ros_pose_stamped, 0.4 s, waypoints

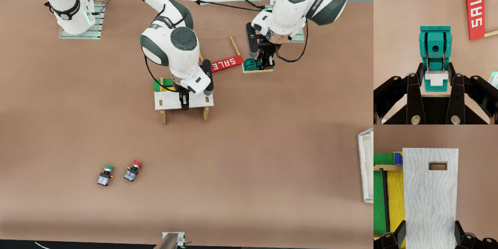R 472 21 156, 0 0 -100, 100 8 0, 74. L 321 331 173, 0 0 -100, -100 -8 0, 45. Camera 891 38 1033, -34 -1 -94, -1 100 0
right_pose: {position: {x: 0.4724, y: 0.0209, z: 0.1561}, orientation: {x: 0.680, y: 0.734, z: -0.001, w: 0.001}}
right_gripper: {position: 0.0740}
left_pose: {position: {x: 0.3207, y: 0.3312, z: 0.1729}, orientation: {x: -0.734, y: 0.679, z: -0.002, w: 0.002}}
left_gripper: {position: 0.0448}

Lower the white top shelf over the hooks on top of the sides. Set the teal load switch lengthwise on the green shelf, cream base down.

right_pose: {position: {x: 0.4717, y: 0.0204, z: 0.1372}, orientation: {x: 0.679, y: 0.734, z: -0.002, w: 0.001}}
right_gripper: {position: 0.0335}
left_pose: {position: {x: 0.3207, y: 0.3311, z: 0.1730}, orientation: {x: -0.734, y: 0.679, z: -0.002, w: 0.002}}
left_gripper: {position: 0.0053}
